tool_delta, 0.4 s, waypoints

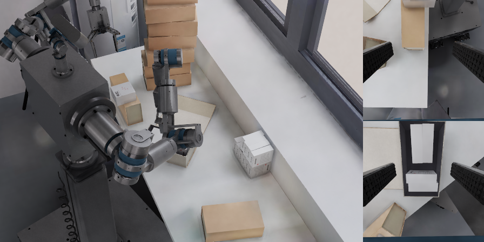R -59 1671 1547, 9 100 -4, -34 -1 -94, 87. L -337 1598 1911, 15 94 -31, -91 1 -40, 92. Camera 1840, 0 73 69, 100 0 0

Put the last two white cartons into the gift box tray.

R501499491500500499506 L504501505499500500501
